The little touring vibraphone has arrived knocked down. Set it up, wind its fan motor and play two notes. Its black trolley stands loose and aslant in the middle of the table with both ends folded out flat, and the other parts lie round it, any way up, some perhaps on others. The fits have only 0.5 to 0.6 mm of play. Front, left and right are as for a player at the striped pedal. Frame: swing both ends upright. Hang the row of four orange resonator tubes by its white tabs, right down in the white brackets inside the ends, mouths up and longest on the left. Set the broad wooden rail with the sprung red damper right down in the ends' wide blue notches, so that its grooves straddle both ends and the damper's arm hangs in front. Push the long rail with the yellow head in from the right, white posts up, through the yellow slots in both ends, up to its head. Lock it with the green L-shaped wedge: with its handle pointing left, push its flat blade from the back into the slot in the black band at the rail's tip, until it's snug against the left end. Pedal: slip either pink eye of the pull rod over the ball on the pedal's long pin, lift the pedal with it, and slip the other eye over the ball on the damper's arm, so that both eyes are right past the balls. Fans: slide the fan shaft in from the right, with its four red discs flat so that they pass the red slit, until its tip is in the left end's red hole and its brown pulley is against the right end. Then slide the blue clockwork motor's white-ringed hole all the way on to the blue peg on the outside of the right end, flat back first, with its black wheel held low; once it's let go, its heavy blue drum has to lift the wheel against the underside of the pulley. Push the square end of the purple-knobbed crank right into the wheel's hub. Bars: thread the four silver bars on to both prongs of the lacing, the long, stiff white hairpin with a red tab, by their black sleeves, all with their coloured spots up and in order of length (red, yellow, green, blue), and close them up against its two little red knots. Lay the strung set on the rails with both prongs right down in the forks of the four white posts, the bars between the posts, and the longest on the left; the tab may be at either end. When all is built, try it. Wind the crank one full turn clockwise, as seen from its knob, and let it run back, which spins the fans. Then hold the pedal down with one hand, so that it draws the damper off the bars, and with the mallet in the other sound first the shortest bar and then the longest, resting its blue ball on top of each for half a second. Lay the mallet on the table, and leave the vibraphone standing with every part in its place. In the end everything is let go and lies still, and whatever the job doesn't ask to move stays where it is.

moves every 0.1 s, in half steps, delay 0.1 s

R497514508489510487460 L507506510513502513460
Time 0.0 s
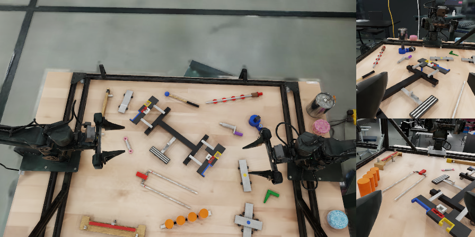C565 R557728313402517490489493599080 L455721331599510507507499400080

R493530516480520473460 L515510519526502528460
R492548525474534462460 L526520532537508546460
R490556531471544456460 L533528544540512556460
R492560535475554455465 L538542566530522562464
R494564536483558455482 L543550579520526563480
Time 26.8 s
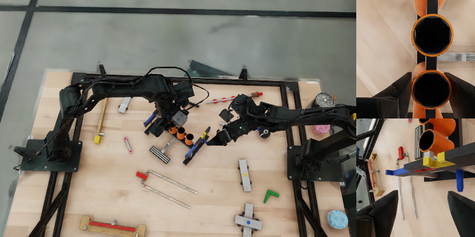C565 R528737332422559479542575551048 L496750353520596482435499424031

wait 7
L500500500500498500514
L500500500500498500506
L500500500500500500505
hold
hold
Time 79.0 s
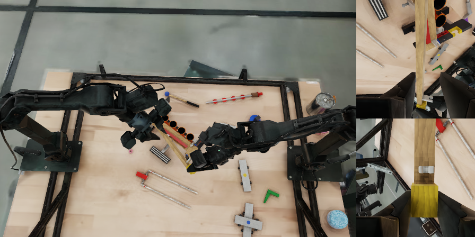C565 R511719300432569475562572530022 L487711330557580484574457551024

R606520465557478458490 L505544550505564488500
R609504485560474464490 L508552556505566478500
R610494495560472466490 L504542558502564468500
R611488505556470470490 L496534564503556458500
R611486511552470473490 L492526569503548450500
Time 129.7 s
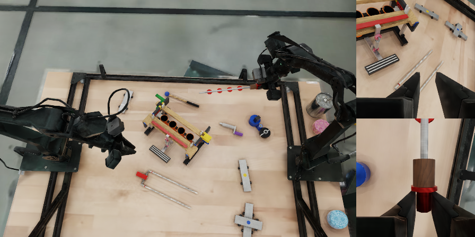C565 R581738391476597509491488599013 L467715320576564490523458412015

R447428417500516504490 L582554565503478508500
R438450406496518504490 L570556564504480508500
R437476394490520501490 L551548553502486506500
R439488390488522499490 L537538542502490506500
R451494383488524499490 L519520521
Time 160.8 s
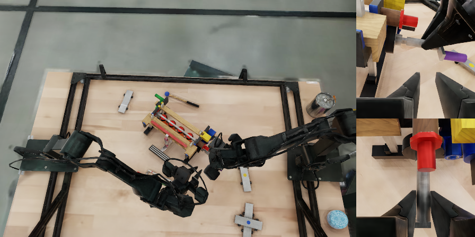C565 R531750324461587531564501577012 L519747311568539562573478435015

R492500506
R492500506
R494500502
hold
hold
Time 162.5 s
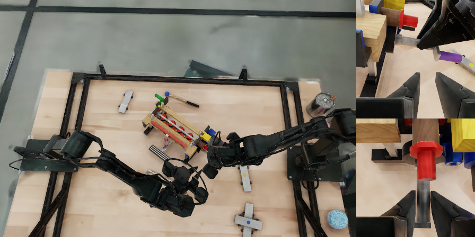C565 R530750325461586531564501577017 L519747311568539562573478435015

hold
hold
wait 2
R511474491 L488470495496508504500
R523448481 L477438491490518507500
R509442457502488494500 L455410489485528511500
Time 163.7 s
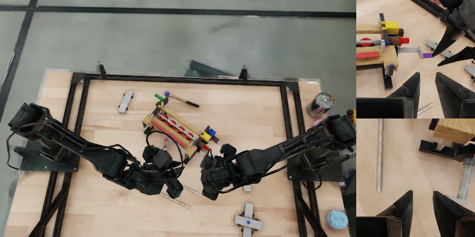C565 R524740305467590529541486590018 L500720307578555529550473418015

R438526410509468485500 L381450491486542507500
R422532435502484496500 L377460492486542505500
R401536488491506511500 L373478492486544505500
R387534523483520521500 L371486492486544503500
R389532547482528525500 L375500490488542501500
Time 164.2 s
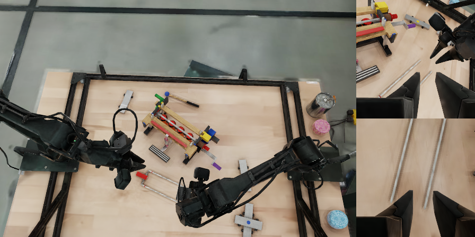C565 R505747290466591525525482595018 L470708305579561492520462409015

R397528549482526525500 L379508490488540501500
R424524539485518519500 L405514490492532501500
R442518536489514515500 L427516493494526498500
R471508520496508506500 L464508496496514498500
R490502505 L488504499
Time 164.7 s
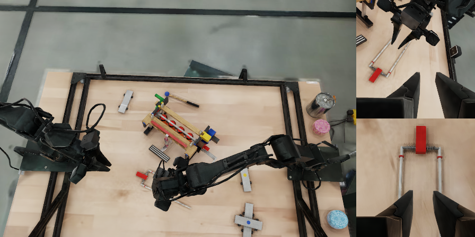C565 R485754301456587522544499590018 L446709303573558465494455411015

hold
hold
hold
hold
R500500500500500500540
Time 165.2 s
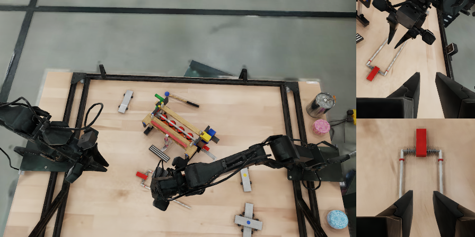C565 R484754301456587522544499590018 L445709303573558464492454412015

R500500500500500502540
R500500500500500500540
R500500500500500500528
R498498498498500500516
R500502500500500500506
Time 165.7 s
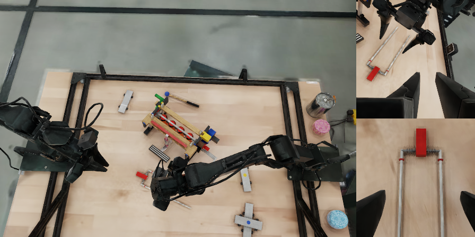C565 R484754301456587522544499590075 L445709303573558464492454412015

hold
hold
hold
R488520507
R475542514
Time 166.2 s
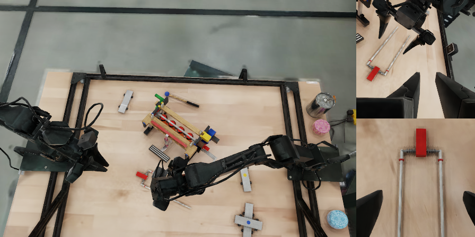C565 R484755301455587522544500590078 L445709303573558464492454412015

R473550514
R475546512
R477536509
R479536509
R488522505
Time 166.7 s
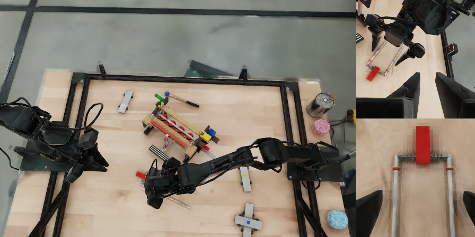C565 R478766304455587522544500590078 L445709303573558464492454412015

R496506502
hold
hold
hold
R500500500500500500460
R500502500500500500460
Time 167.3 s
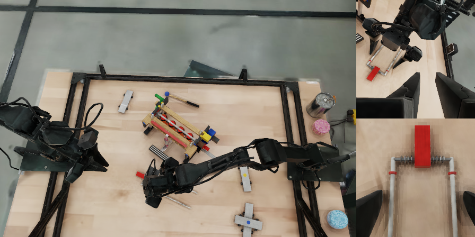C565 R477768305455587522544500590072 L445709303573558464492454412015

R500498498498498500460
R500500500500500500460
R500502502500500500460
R500500500500500500460
R500474500
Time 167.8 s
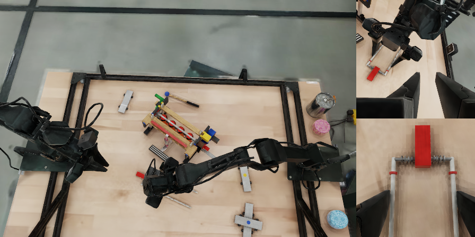C565 R477768305455587522544500590064 L445709303573558464492454412015

R500448498
R500434498
R500438500
R500466500
R500486500
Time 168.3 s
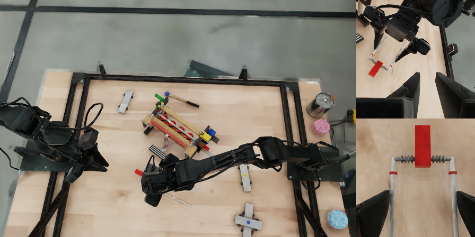C565 R477756305456587522544500590064 L445709303573558464492454412015

hold
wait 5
R508468496
R517436491500498498490
R529400488
R539384487500498498490
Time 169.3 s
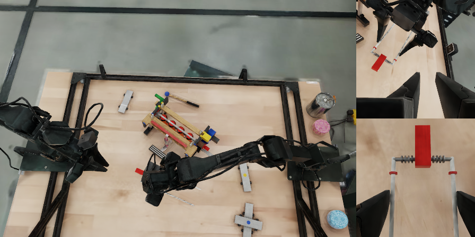C565 R479747304456587522543499590064 L445709303573558464492454412015

R549382487
R556382490500498498490
R554406527500506498490
R550426559500514500490
R542464598500524500490
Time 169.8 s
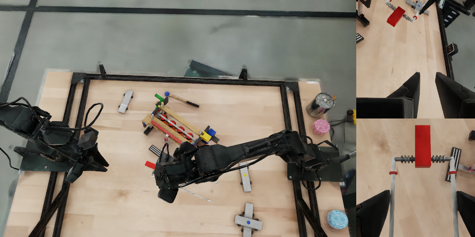C565 R491720305458588522544499590064 L445709303573558464492454412015

R538488618500530500490
R542500626500532500490
R548500621500534502490
R557502617502534500490
R563504612502534500490
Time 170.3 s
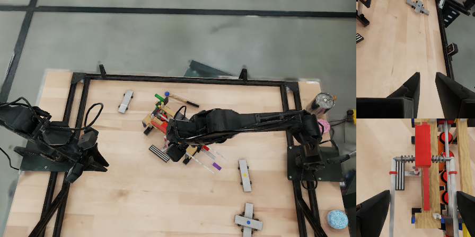C565 R502717334465588532566499575064 L445709303573558464492454412015

R571504608500534500490
R579508603500534500490
R586510597502534502490
R590512593502534502490
R598512586502536502490
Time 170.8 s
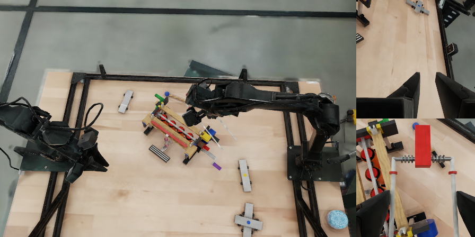C565 R521719360476587542586499552064 L445709303573558464492454412015

R603516580500536500490
R609520571500536500490
R610522563500536500490
R592554560502532500490
R572582558502530500490
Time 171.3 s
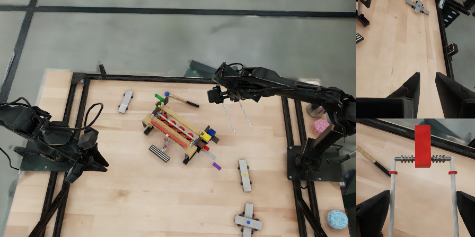C565 R548724378490587548597499523064 L445709303573558464492454412015

R561600552502526500490
R563600546502524500490
R571598538502524500490
R578596529500524500490
R561588516500518500490
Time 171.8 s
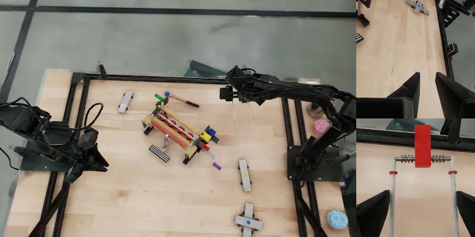C565 R565748389501586550600499501064 L445709303573558464492454412015

R543580509500512500490
R518564503
R508554501
R500538500
R500528500
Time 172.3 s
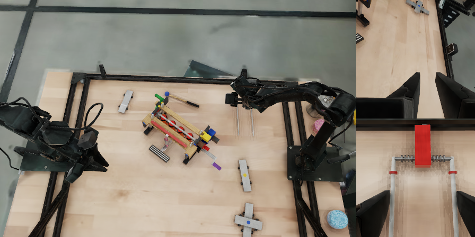C565 R573765391504586550600499493064 L445709303573558464492454412015

R498514500
R498504500
hold
hold
R500500500500500500514
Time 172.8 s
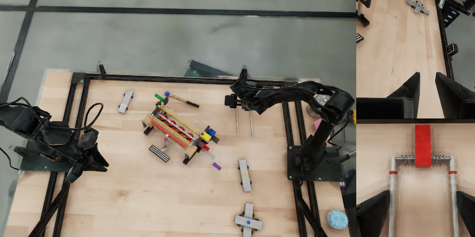C565 R573767391504586550600499493064 L445709303573558464492454412015

R500502500500500500514
R500500500500500500513
hold
hold
hold
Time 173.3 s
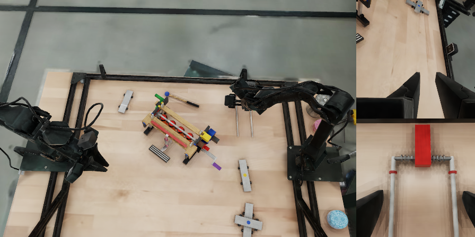C565 R573767391505586550600499493077 L445709303573558464492454412015

hold
R499476484
R496448468
R482440445498492500500
R472444432494484500500
R458458406490472501500
R449466389486462501500
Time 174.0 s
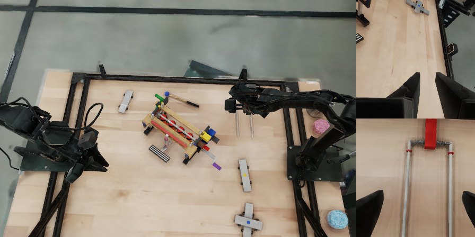C565 R568756379501588548600498501077 L445709303573558464492454412015

R456472375484458499500
R468470372486458497500
R484472371486456495500
R496472370486454495500
R516472371484454493500
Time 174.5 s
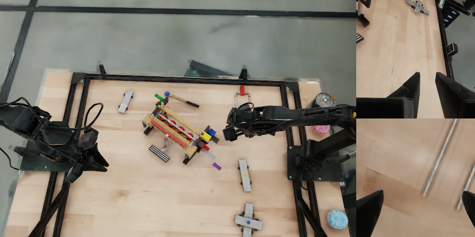C565 R560748348487593535593499537077 L445709303573558464492454412015

R528472372485454491500
R546472377485452489500
R561470384485452489500
R545480383485454487500
R524490380487454487500
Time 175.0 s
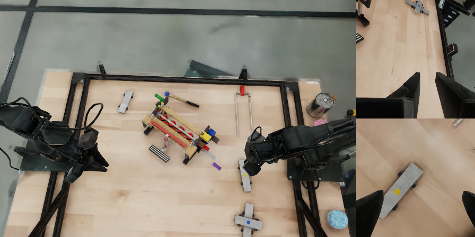C565 R570741317486598516570498571077 L445709303573558464492454412015

R494504374487460489500
R478516373489466489500
R480526371491470489500
R492530368493472490500
R508534375495474490500
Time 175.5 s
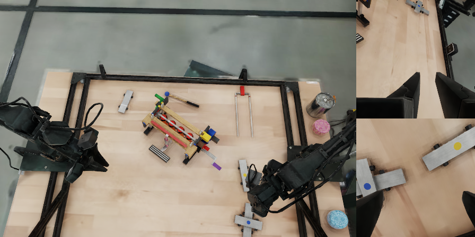C565 R569744286493600504544500590077 L445709303573558464492454412015

R517534383495476490500
R520530411497480490500
R520524433497486492500
R510512467500494496500
R503504488
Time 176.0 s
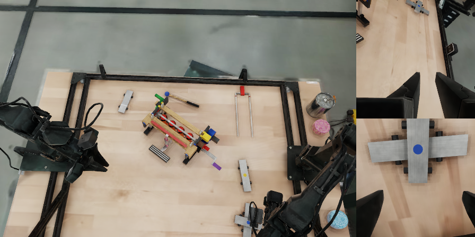C565 R572751264500600501528499596077 L445709303573558464492454412015

hold
hold
hold
R498524500500498500466
R496548500500498500466
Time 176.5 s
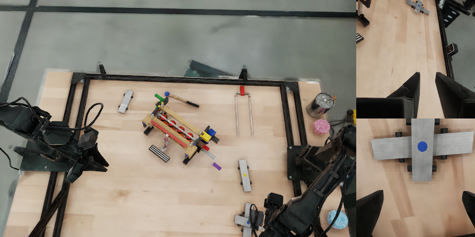C565 R573752263500600501528499596071 L445709303573558464492454412015

R498556502500500498477
R498546502
R500542500
R500540500
R500524500
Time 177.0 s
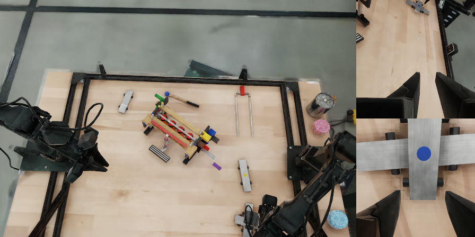C565 R572764263501600501528499596043 L445709303573558464492454412015

R500508500
hold
hold
R500498500500500500460
R500498500500500500460
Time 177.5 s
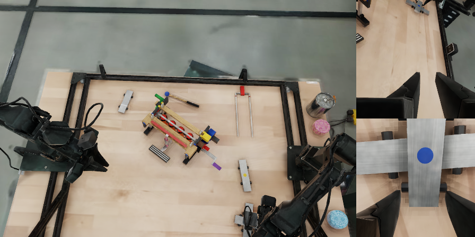C565 R572766263501600501528499596042 L445709303573558464492454412015

R502500500500500500461
R502500500500500500461
R502500500500500500461
R500474500
R500446500
R498436500
R500440500
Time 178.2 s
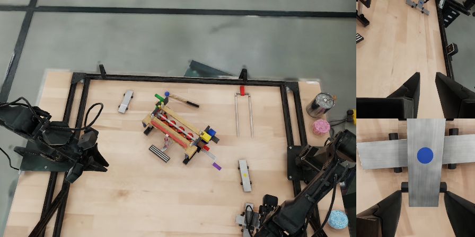C565 R572760263501600501528499596041 L445709303573558464492454412015

R500466500
R500488500
hold
hold
hold
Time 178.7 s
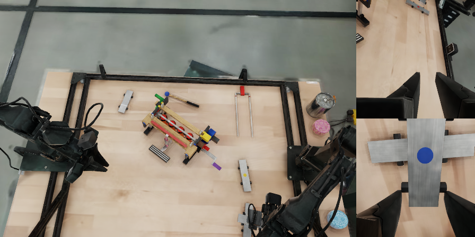C565 R572754263501600501528499596041 L445709303573558464492454412015

R500516500
R500534500
R500542500
R500540500
R500538500
R500538500
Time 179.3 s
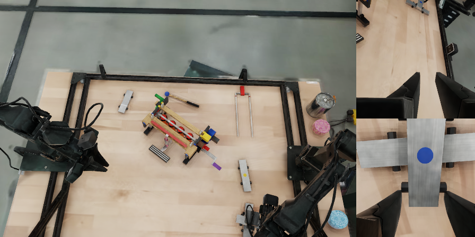C565 R572762263501600501527499596041 L445709303573558464492454412015

R500522500
R500508500
hold
hold
hold
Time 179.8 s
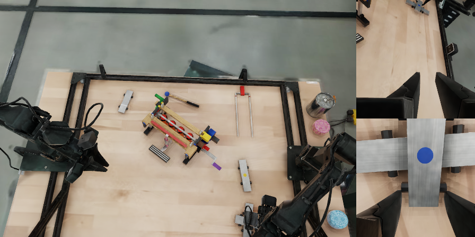C565 R572766264501600501527499596041 L445709303573558464492454412015

R500500500502498500514
R498498500502500500512
R500500498500500500510
hold
hold
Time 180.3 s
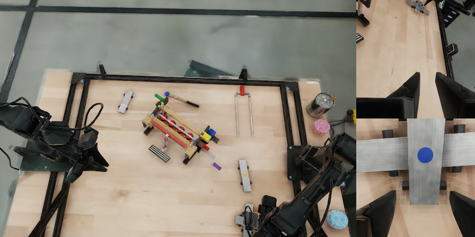C565 R572766263501600501527499596051 L445709303573558464492454412015

hold
R500480500
R502462500
R500448498
R502446500
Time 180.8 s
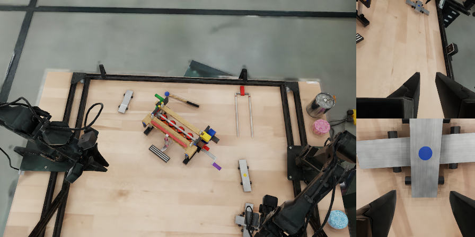C565 R572761263501600501527498596051 L445709303573558464492454412015

R502450500
R502456500498500502500
R500476498
R500492498
hold
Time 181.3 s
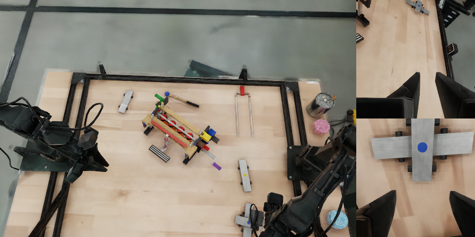C565 R573752263500600501527499596051 L445709303573558464492454412015

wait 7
R500524500502498504491
R500550502503498508491
R500558502502498506495
R498550502
R498544500
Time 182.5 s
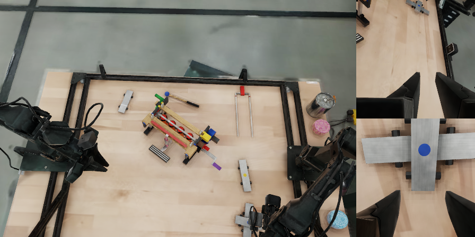C565 R573760263496600502525499597043 L445709303573558464492454412015

R500542500500500502500
R498526500
R500508500
hold
hold
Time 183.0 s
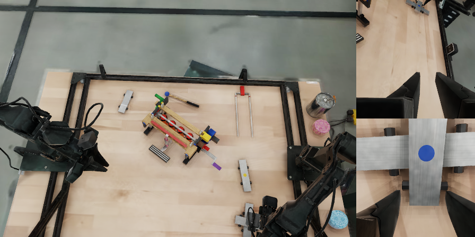C565 R573767263495600502525499597043 L445709303573558464492454412015

R498500498500500500460
R500500500500500500460
R500500500500500500471
R500500500500500500474
R500500500500500500474
